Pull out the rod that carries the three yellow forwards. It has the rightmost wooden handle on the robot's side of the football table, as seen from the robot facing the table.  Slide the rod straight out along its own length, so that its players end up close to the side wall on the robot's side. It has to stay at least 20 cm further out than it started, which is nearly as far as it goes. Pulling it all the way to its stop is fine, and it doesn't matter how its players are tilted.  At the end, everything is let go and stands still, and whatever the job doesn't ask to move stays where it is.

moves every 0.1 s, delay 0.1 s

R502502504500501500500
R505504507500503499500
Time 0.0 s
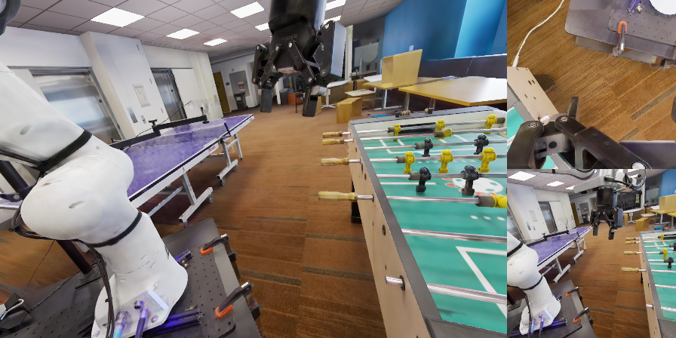C524 R511515325475596488439494579087e411448321

R515513523500509497500
R526522539500515495500
R535532555500520494500
R540540563499523493500
R542545565499525493500
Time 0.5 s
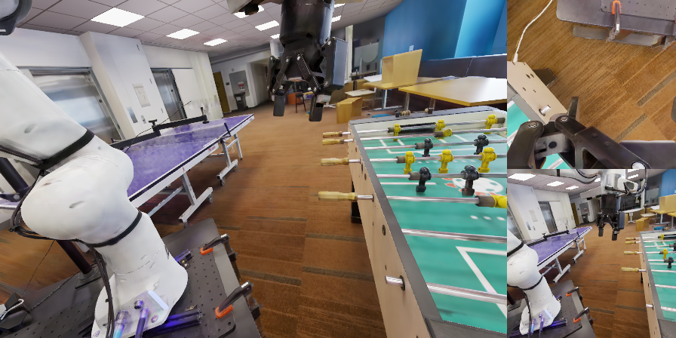C524 R519522337478597492453497588087e417447324

R542547565499526493500
R541549563500527493500
R541550561500527493500
R539553558500527493500
R538555557500527492500
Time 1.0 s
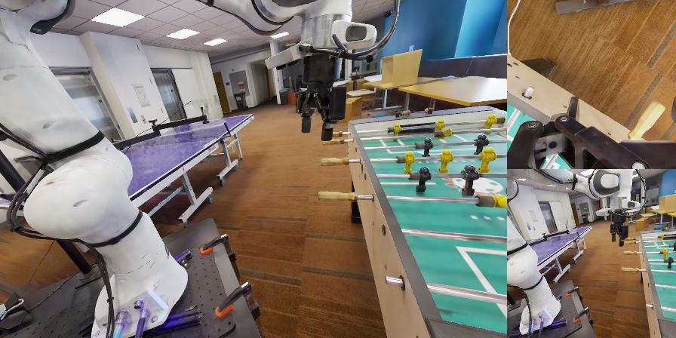C524 R536542362487599497486502599087e432449332

R536559554501527492500
R534563552501527492500
R530566546501526493500
R526568541501526493500
R520560532501522494500
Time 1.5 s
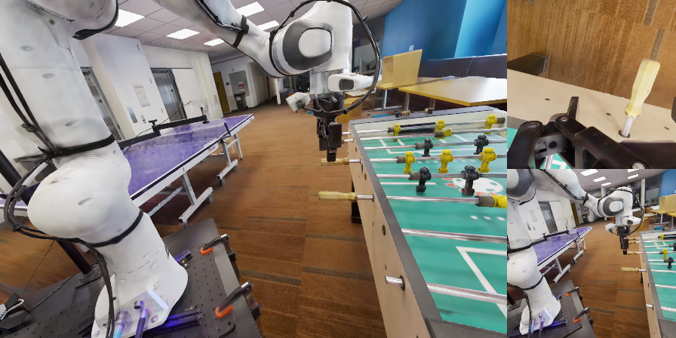C524 R547566380496600499518502598087e445453340

R515552524501519495500
R509534515501513497500
R505519509501509498500
R502507505501505499500
R501500504501504499500
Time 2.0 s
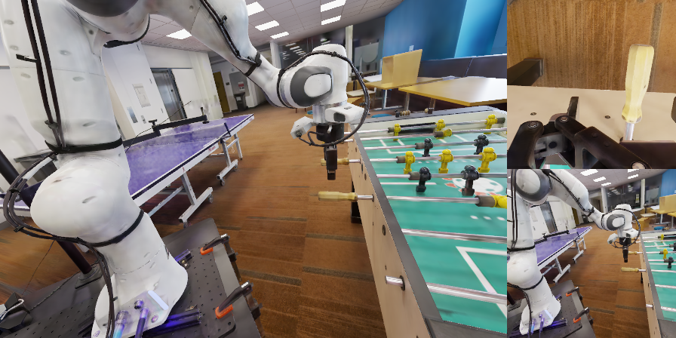C524 R550577384499600499530502595087e452456345

R501498504
R501498504
R500498504
R500498503
R500499503
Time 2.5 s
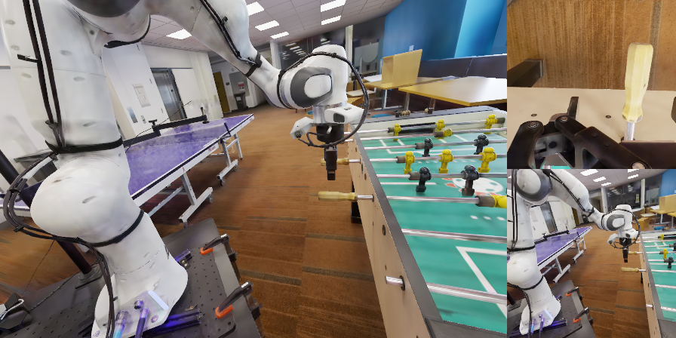C524 R550577384499600499532501595087e452456345

R500499502
hold
hold
hold
hold
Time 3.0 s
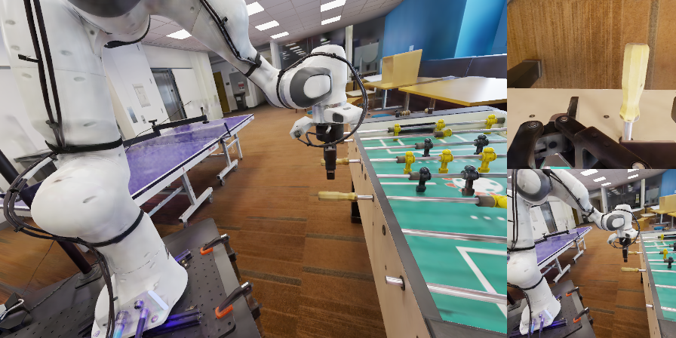C524 R550577386500600500532500595087e453457346

R500503503
R501506506
R503520515
R505534521
R506550522
R506560521
R507563516
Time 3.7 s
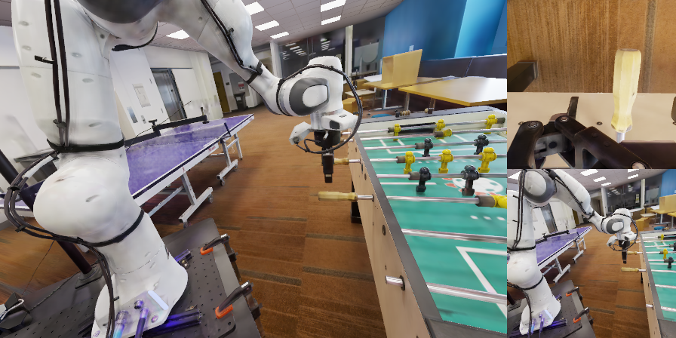C524 R550589391500600500532500595087e457461350

R507562512
R507553509
R507544507
R506530506500501500500
R505519506
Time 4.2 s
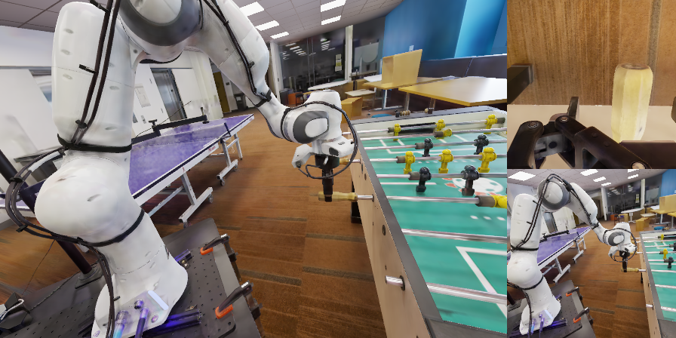C524 R551605393500600499533501594087e464467355

R504510505
R503506505
R502504505
R502504504
R501505504
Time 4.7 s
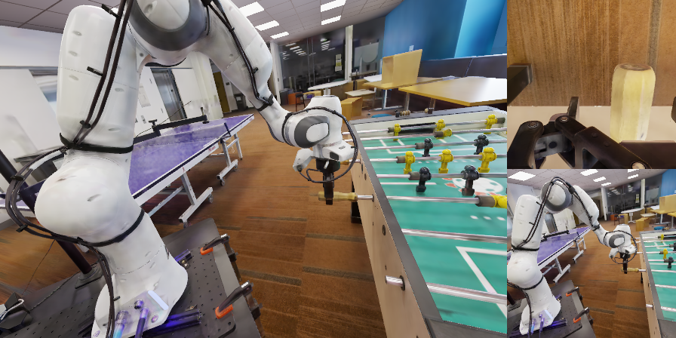C524 R552606393501600499533500594087e466468356

R501505504
R501505503
R501504503
R501503501
hold
hold
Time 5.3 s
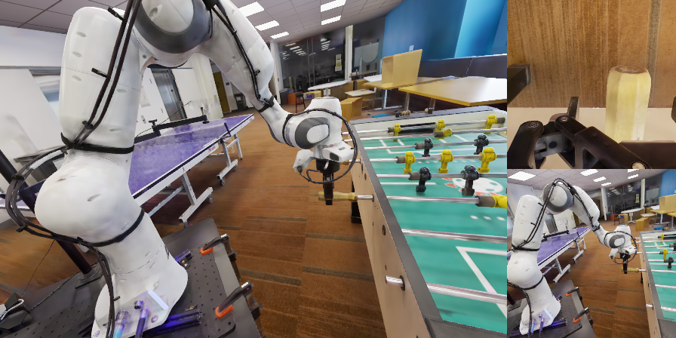C524 R552608394500600499533501594087e467469357

hold
hold
hold
hold
hold
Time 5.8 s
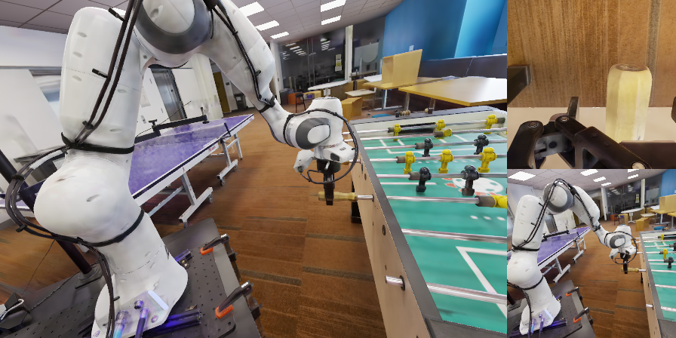C524 R552608394500600500534500594087e467470356

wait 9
R499499499500500501460
R499499499500500501460
R499499499500500501460
R499499500500499501460
R499499500500499500460
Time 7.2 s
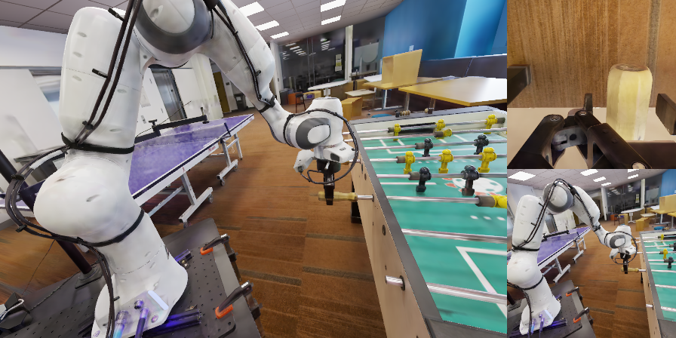C524 R552608394500600499534500594053e467470356

R499499500500499500460
R499499500500500500460
R499499500500500500462
R499499500500500500462
R499499500500500500462
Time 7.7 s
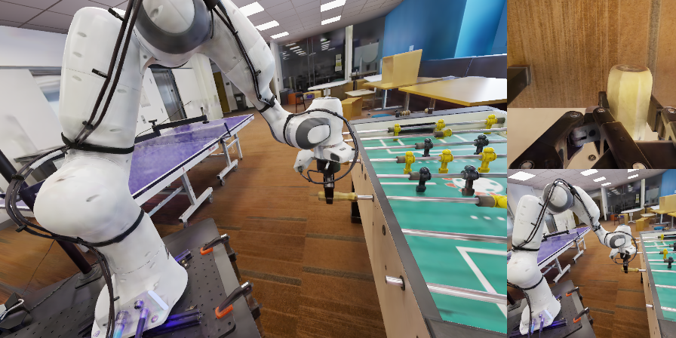C524 R552608394500600499534500594038e466469356

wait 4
R496499501
R493499502
R478499508
R464499513
R448499519
R438499522
R433499524
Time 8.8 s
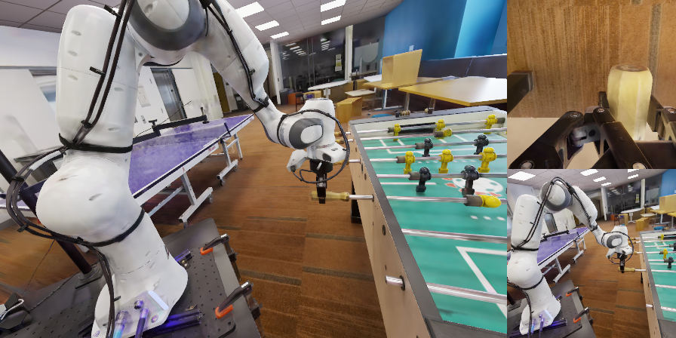C524 R540608398498600499533502594038e462466357

R432499524
R434498524
R435498523501500497490
R438498523501500497490
R440498522501500497490
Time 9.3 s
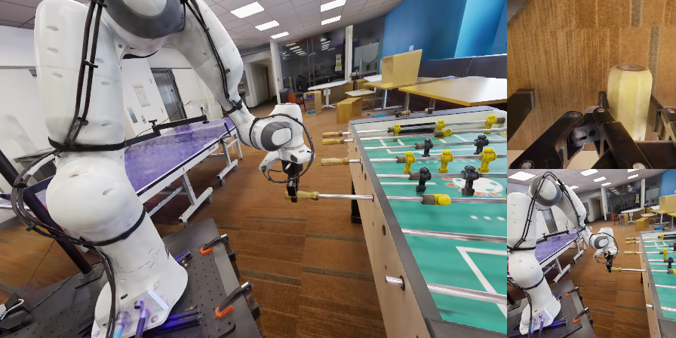C524 R518608406497600499533502594038e453461358

R446498520501500496490
R452498518501500496490
R463498514501500496490
R472498511501500496490
R484497506501500497490
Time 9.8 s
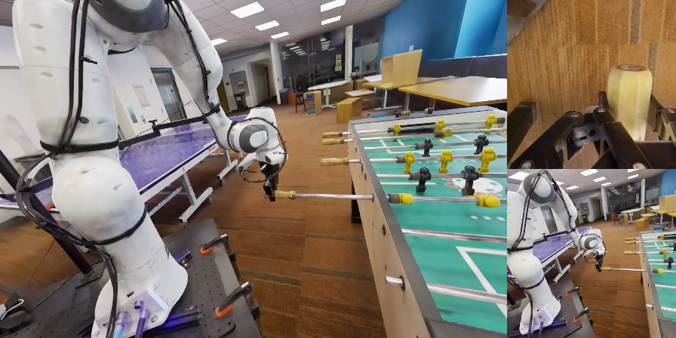C524 R500608412497600499533502594038e446457358

R492497503501500497490
R498497501501500497490
R498497501501500497490
R498497501501500497490
R498497501501500497490
R498497501
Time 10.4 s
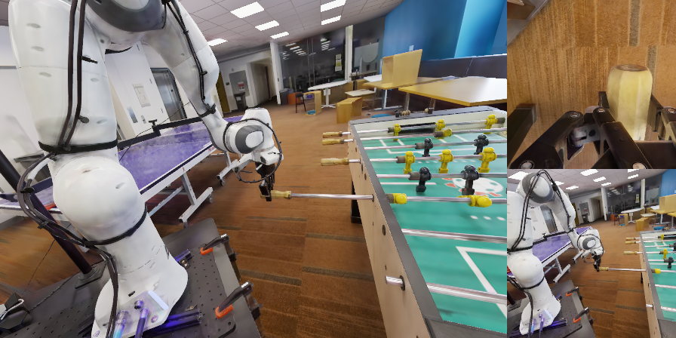C524 R499608413499600499533501594038e444457358

R498497501
R497497501
R497497501
R497497501
R497497501
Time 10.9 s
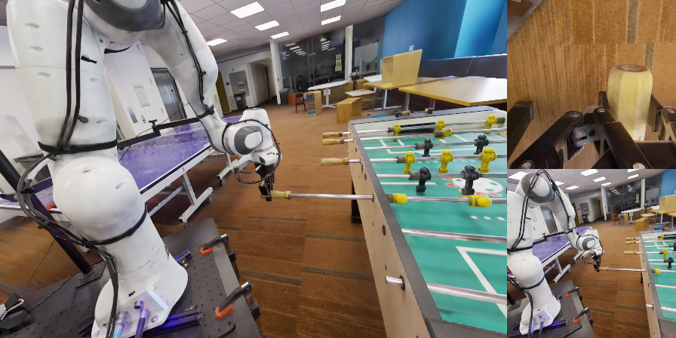C524 R499608413500600500533500594038e444457357

R497497501500501500540
R497497501500501500540
R497497501500501500540
R499499501500501500540
R502501500499501500532
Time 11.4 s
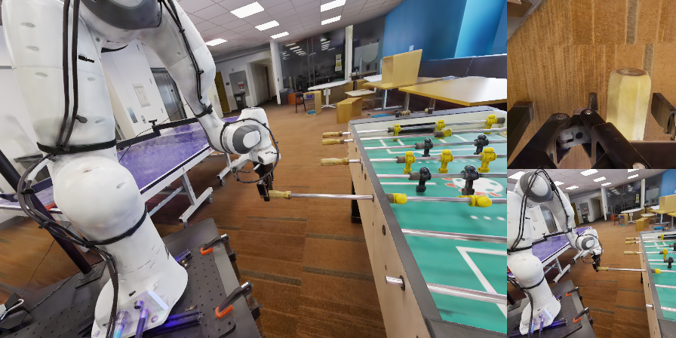C524 R497606413500600500533500594070e443456357

R503504500499501500522
R503504499499500500513
R503504499
R503504499
R503504500
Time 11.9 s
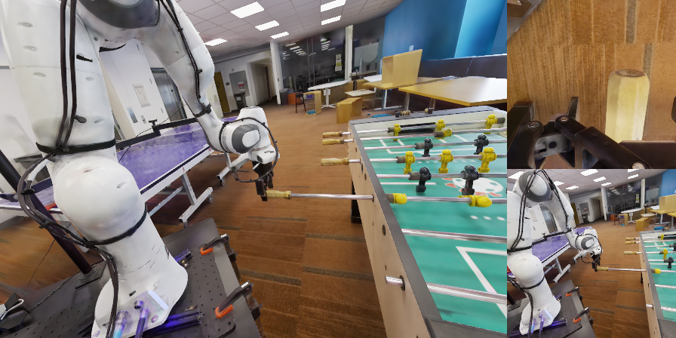C524 R497606413500600500533500594088e443456356

R503504500
R503503501
R503502502
R503500503
R502500503
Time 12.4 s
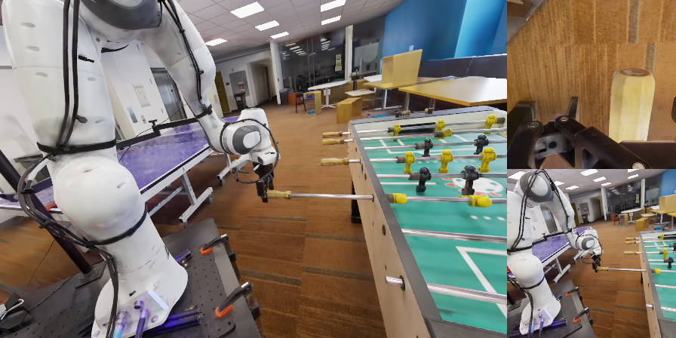C524 R498607412500600499533500594088e443456357

R501493502
R500486501
R500464500
R499443499
R498428498
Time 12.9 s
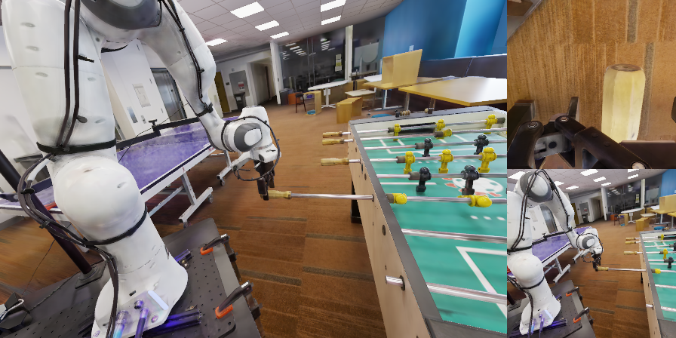C524 R499603414500600499533501594088e441455354

R496421496
R494437495
R493455494
R493477494
R493491494
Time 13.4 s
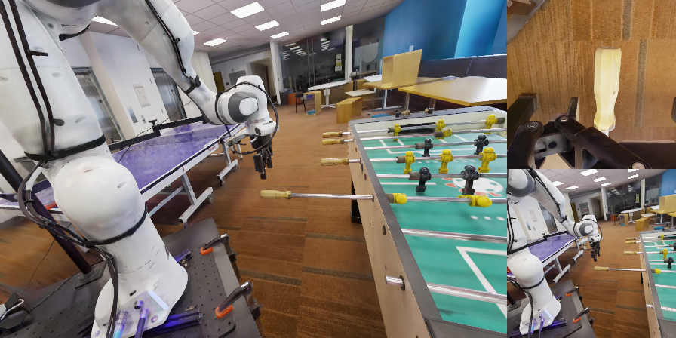C524 R500581414501600500533500595088e432450344

R494498494
R494499495
R494499495
R494499495
R495499496
R495498496
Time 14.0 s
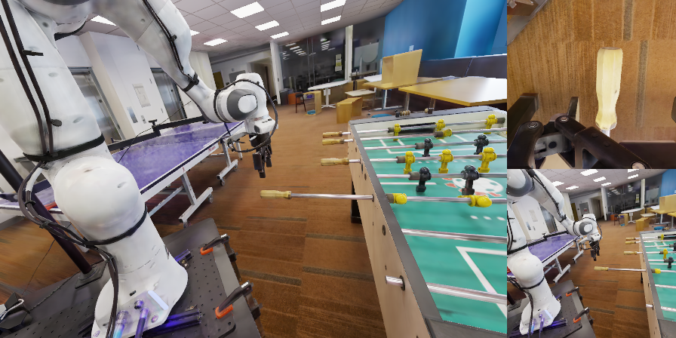C524 R499582413500600499533501594088e431449343

R497497498
R498497499
R499498499
hold
hold
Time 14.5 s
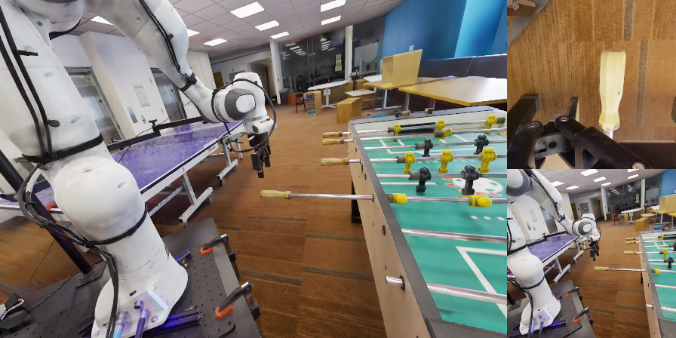C524 R498581413500600500533500594088e430449342

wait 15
R502500501
R502500501
R502499502
R502499502
R502499502
R501500501
hold
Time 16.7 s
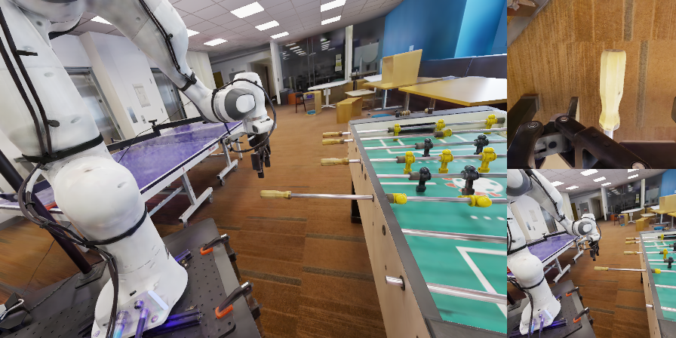C524 R498581413500600500533500594088e430449342

done
